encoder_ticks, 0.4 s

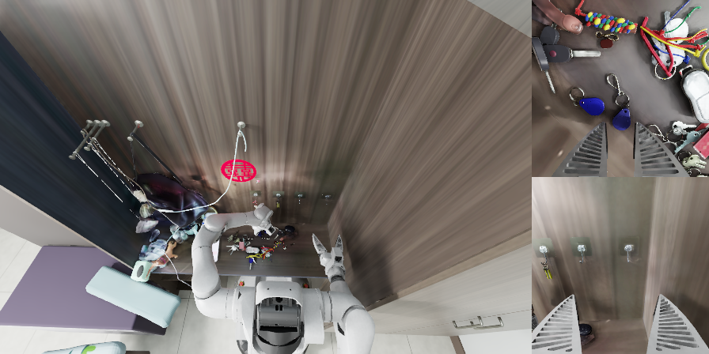R joints -143 5 8 -167 6 -24 6, 360 -258 340, 94 0 -34, -1 -100 -3, 119. L joints -3 22 112 -78 8 26 -61, 521 106 26, 11 13 -99, -78 62 0, 42. Camera -121 28 1446, 62 2 -79, 3 -100 -1
422,2102,2138,146,2112,1776,2120,119,2018,2296,3320,1161,2141,2344,1356,42

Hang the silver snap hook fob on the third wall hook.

422,2102,2138,146,2112,1776,2120,119,2027,2287,3321,1181,2141,2335,1363,42
